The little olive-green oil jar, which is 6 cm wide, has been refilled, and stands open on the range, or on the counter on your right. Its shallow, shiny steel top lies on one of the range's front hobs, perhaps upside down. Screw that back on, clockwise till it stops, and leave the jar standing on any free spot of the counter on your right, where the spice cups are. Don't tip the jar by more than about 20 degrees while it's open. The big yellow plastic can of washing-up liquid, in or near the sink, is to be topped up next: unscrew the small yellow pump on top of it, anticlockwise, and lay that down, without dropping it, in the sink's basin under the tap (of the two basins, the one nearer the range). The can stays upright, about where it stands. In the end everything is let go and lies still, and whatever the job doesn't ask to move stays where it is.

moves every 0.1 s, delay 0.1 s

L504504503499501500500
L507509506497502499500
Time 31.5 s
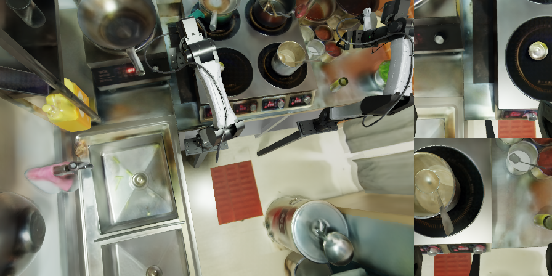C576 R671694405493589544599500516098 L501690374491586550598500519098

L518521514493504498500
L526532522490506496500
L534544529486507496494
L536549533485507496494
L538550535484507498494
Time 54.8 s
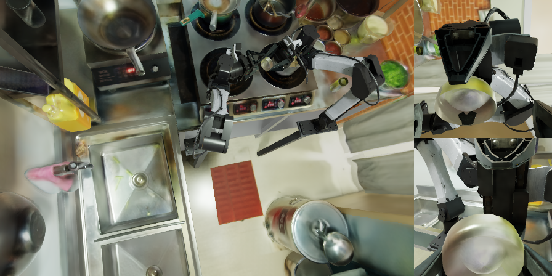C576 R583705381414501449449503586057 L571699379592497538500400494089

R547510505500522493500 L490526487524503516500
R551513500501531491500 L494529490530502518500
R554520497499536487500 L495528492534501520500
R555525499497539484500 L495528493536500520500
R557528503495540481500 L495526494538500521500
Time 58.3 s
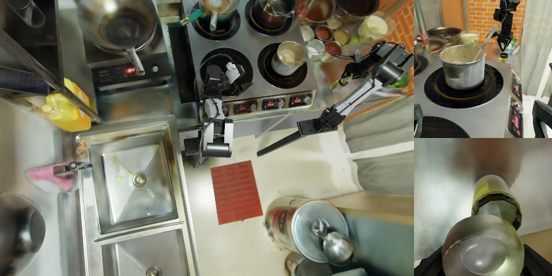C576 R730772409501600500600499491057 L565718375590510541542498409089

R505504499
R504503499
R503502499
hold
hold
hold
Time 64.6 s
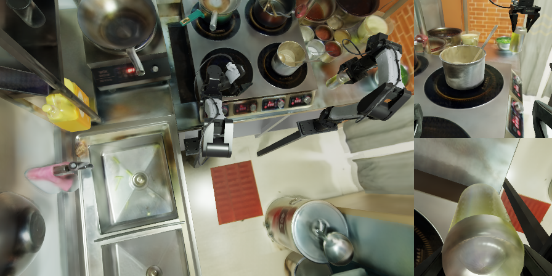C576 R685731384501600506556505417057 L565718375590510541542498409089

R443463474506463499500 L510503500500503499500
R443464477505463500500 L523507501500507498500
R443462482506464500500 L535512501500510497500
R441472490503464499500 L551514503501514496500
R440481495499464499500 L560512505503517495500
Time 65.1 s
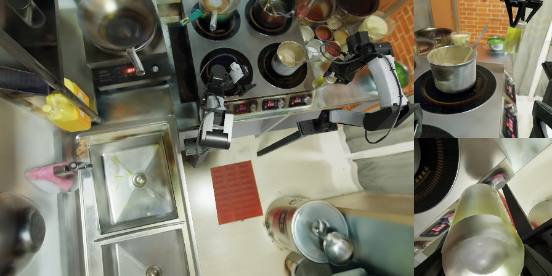C576 R662721377497600509589506455057 L572722375594510533534496406089

R440490501496465497500 L567509507505518493500
R440492504496466496500 L569505508507518492500
R446490505498469497500 L567507507508514492500
R453488504500471498500 L565510505507511493500
R468488503501479500500 L555513504505505495500
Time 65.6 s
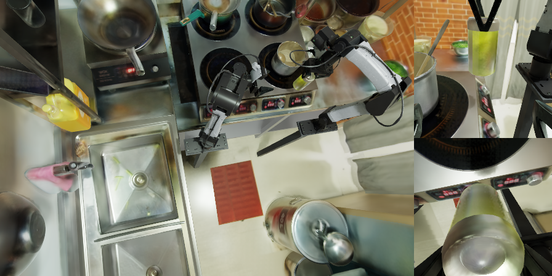C576 R635722378501600498600499505057 L602732376600504506506495400089

R479487501501484500500 L546516504503501496500
R491487499502491501500 L531512504502498498500
R496486498502495501500 L521510505501497498500
R499487498502497502500 L511505504501497499500
R500487498503498502500 L507504502
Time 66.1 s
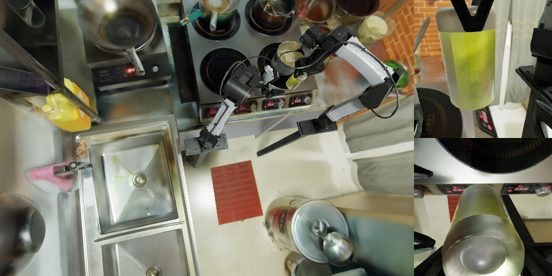C576 R630722379502600497598499518057 L614736377600501504504499400089

R500488499503498502500 L505504500
R499488499503499502500 L505504499
R500488499503499502500 L505505498
R500491499 L504505498
R502494498 L503505498
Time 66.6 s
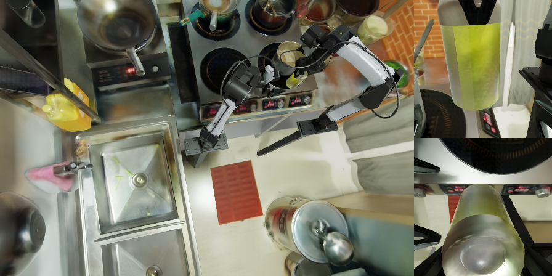C576 R629720379501600498598499519057 L615736378600500505505499400089

R502496499 L502503500
R501498500
hold
hold
hold
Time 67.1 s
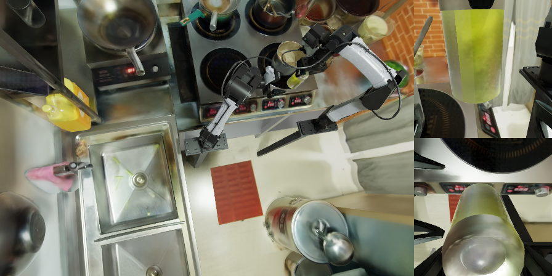C576 R630719378500600499598500519057 L616737378600501505505499400089

hold
R499500501500500500490 L504499500
L509497501
L517495503
L521496505
L520499506497499501500
L513503505496499502500
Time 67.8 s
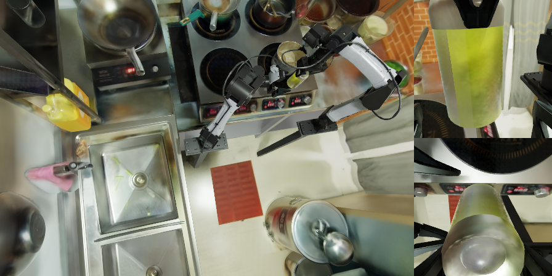C576 R630718378500600500598500519057 L622733378600498503503502400089

L510506504496499503492
L509506503497499503492
L510505503497499502492
L510505502
L509505503
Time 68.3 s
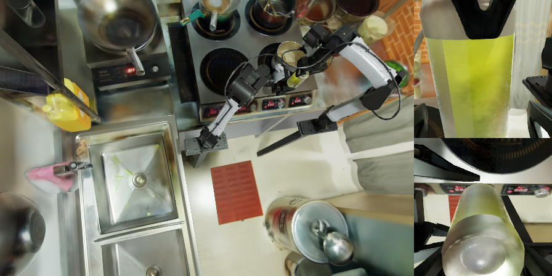C576 R630718378500600500598500519057 L627733379600499504504500400079

L508505503
L508504502
L505504502
L503504502
L500504502
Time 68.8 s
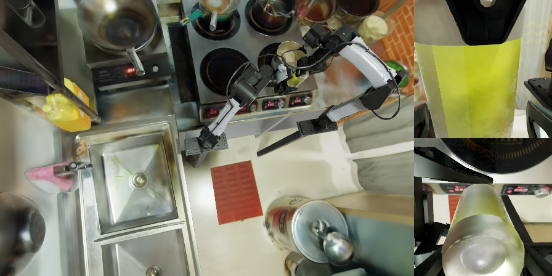C576 R630718379500600500598500519057 L629734379600499504504499400079

L500504502
L500504501499500502492
L500504501499500502492
L500503501499500501484
L500502501500500501484
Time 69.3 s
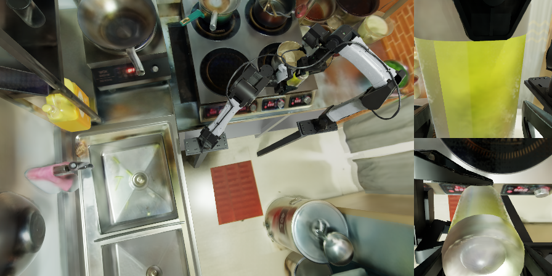C576 R630718379500600500598500519057 L629735379600501504504498400066

L500501501500500500484
L499500501500500500484
L499500500501500500484
L499500500501500500492
L499500500501500500492
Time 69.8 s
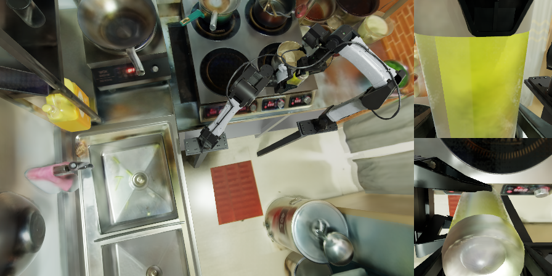C576 R630718379501600500598500519057 L630735379600501504504498400056

R500500500500508500490 L499500500501500500492
R500500500500515500490
R500500500500521500490
R500500500500525500490
R500500500500527500490
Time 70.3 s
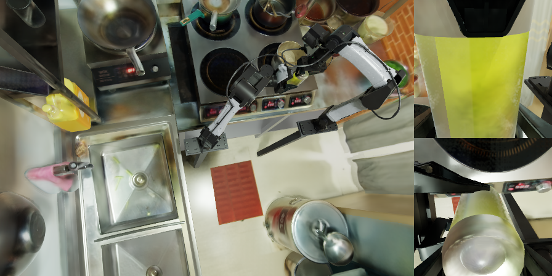C576 R630719378501600499600499508057 L630735379600501504504498400056

R500500500500528500490
R500500501500529501490
R500500501500529501490
R501500501500529501490
R501500500500529500490
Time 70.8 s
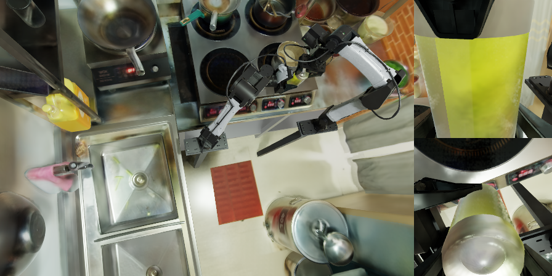C576 R629719378500600499597500477057 L630735379600501504504499400056

R501500500500529500490
R501500501500530500490
R501500501500530500490
R501500501500530500490
R501500501500530500490
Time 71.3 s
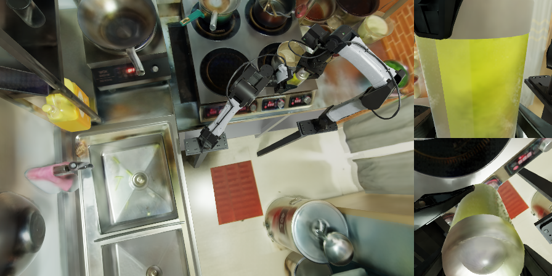C576 R629719378500600499585499448057 L630735379600501504504499400056

R502500502500531500490
R502500502500532500490
R501500502501532500490
R501500503501533500490
R500500500500500500490 L500500500500500500490
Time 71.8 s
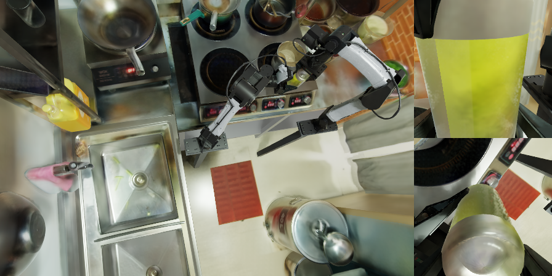C576 R629719377501600497571498430057 L630735377600501500500499400056

R500500500500500500490 L500500500500500500490
hold
hold
R500500502
R500500502 L500500500500500500537
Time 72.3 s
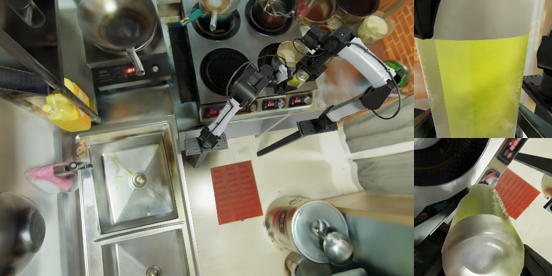C576 R628718376501600497571497429057 L630735377600501499499498400056

L500500500500500500537
L500500499500501500524
L500500497
L500500497
L500500497
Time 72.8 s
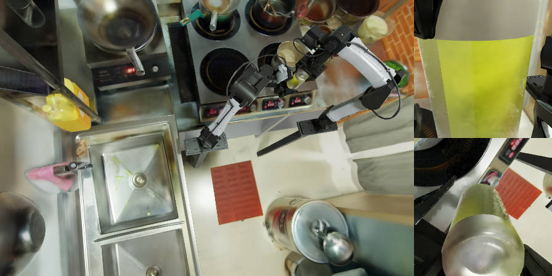C576 R628718377500600498570498428057 L630735378600501501501498400091

L500500497
L501500497
L501500497
L494500498
L486499499
R505500500501501500490 L468498498500500500500
R510499499502501501490 L451492500501498499500
R524497498504503502490 L437481502502491498500
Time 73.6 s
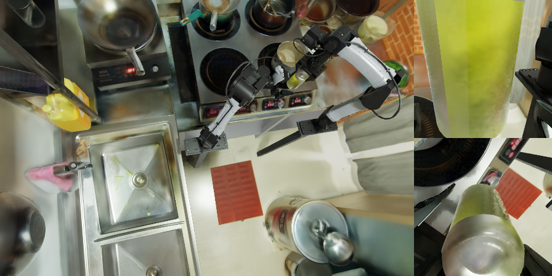C576 R628718377500600498569498428057 L624739377600504501501494400091

R537495495507505503490 L432469503505486496500
R554495493510507504490 L431465503505477496500
R564496494511507504490 L430466506504471497500
R571503499509509502490 L429470509503465498500
R572509503507508500490 L427471514502461499500
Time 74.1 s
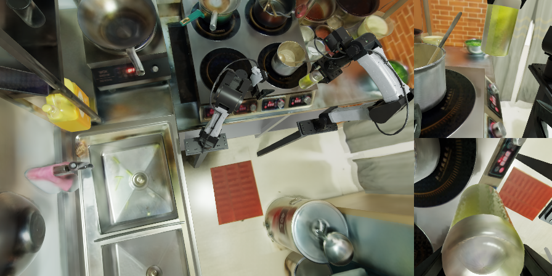C576 R647716375494600508557510419057 L595733376597505525525493403091

R569519508501508498490 L425477514500459500500
R564526512498506499490 L424483512497459500500
R560532519495505499490 L422489508495460500500
R558537525494504499490 L421494505493460500500
R556542530495501499490 L420499501491461500500
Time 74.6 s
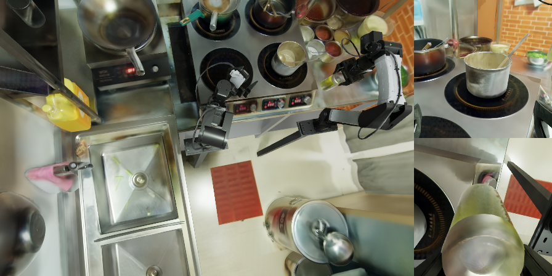C576 R676723378497600505535506406057 L567722378574501567567496426091

R555545533496500498490 L420504498489462500500
R553548535499497498490 L420510495486462499500
R551550537500496497490 L421516492484463498500
R550554539501493496490 L423516487484464497500
R548555540502491496490 L423512484485465497500
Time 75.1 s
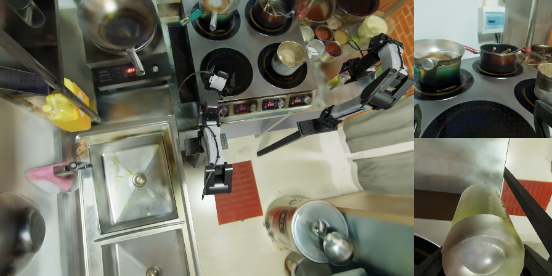C576 R698742390495600497528498404057 L536715376533501594594495467091

R546556541504490496490 L425503479488466497500
R545553542505490495490 L427496475491467497500
R538551537506491495490 L433493472493469498500
R531551531506492495490 L437491470495470499500
R519553519505494495490 L443488464496472500500
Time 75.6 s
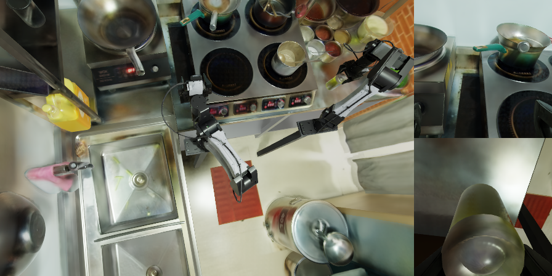C576 R713768403495600496536498407057 L500717367478514597597488523091

R512555512504495496490 L447484459497472502500
R506545506503496496490 L452482452497472502500
R504535502502497497490 L459482448497472503500
R503521501502498497490 L462482445497472503500
R503514501502498497490 L464483444496473503500
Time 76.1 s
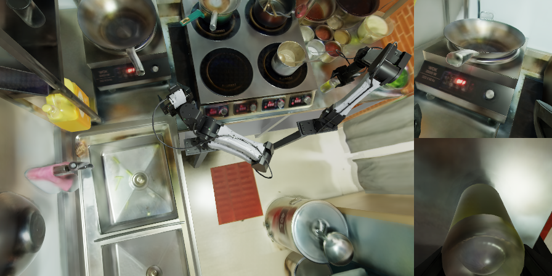C576 R715782405497600498538500407057 L479714349441519579578488561091

R502511499 L461483447495472502500
R500511496 L457483451495472501500
R498510493 L450482458495471502500
R497508492497498500490 L441477457494466504500
R497507492497498500528 L433470458493461507500
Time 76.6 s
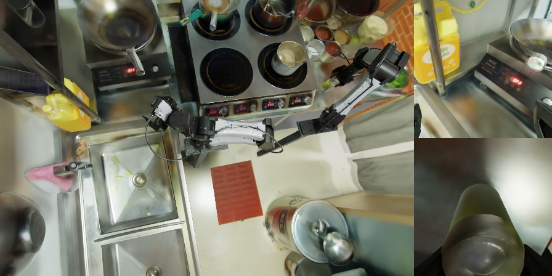C576 R717784407499600501538502408057 L461714331418528550549489586091

R498507492497498500528 L428463459493458509500
R498506492497498500519 L430459460494458510500
R497507492497498500500 L433456458495458511500
R497501493 L450458464497465512500
R498496495 L466459471499473513500
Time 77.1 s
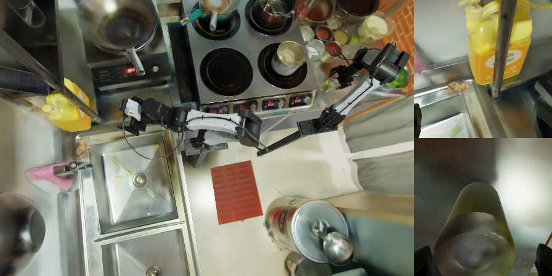C576 R716785406499600499540500408084 L432712320407536505505500600091

R499480498 L484465480500482512500
R500466499 L492471486501489510500
R501445499501500500506 L497476492501493508500
R504427500503500499506 L498478495501496507500
R505417494503501498500 L498479497501496507500
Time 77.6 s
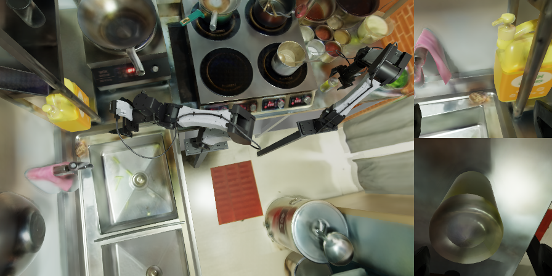C576 R716778404498600498540498408088 L429709316406532493493502600091

R504416485 L498479498501497507500
R501425478 L498481498501498506500
R499434476498500502500 L499486499501499504500
R496450479497499502500 L500492499
R495463484498499502500 L501497499
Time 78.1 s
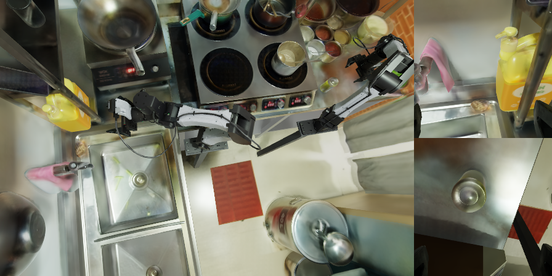C576 R719751402501600501539501408089 L428704315404527490490500600091

R495475489
R497482493
R499485497
R500485500
R501485501503501499500
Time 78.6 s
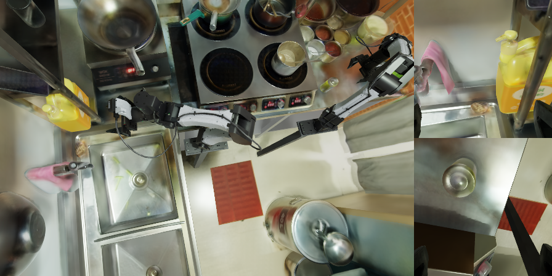C576 R718747398498600497540498408089 L428703315404526490490500600091

R501486502503501499500
R501491502
R499497501
hold
L500502501
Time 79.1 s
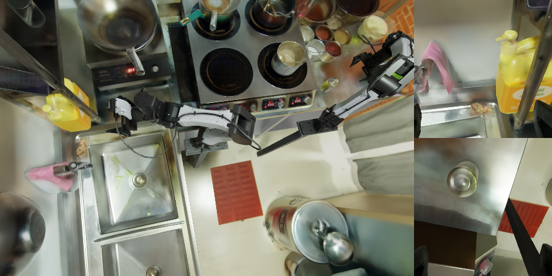C576 R718743398499600499540500408089 L428703315404526490490500600091

hold
L500502501
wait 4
L496502500500502500500
L492502500500504500500
L481504499500510500496
L470504499500515500500
L454503500500523502490
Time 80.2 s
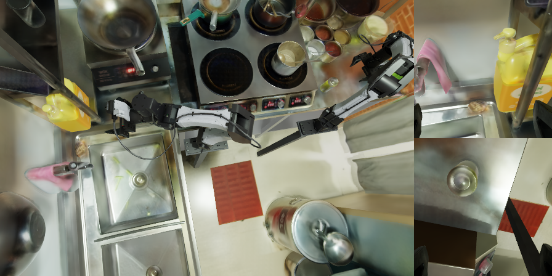C576 R718743398499600499540500408089 L425705314404528494494499600089

L444498505501531505492
L437496508501538508488
L435494512500542511492
L438493519500545513491
L441493524500545514494
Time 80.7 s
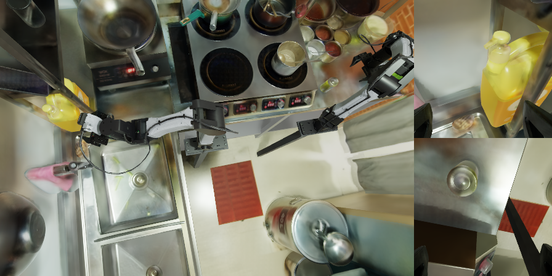C576 R718743398499600499540500408089 L398710310409527530530494595071

L448495527501544513493
L454498528501542511500
L465502525501536508500
L474506521501531505500
L486511515501523501500
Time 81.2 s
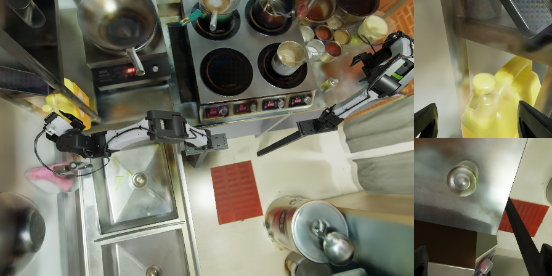C576 R718743398499600499540500408089 L377708316426515566567498575065

L492513510501517499500
L499515505501510498500
L501515502501506498500
L501514500500504498500
L500514499500502498500
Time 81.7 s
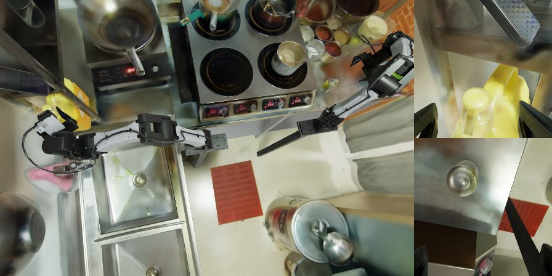C576 R718743398499600499540500408089 L374708320438513577578499563065

L499514498500502498500
L499514497
L498513497
L499508498
hold
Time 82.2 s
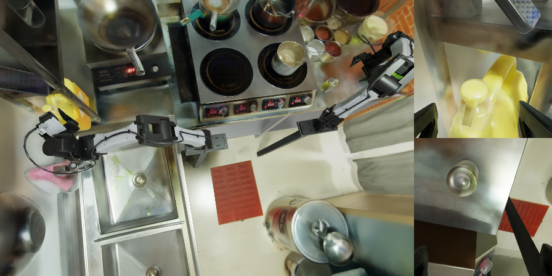C576 R718743398499600499540500408089 L374711320439514578579498561065

L500497501
L500496501
L500497500
hold
hold
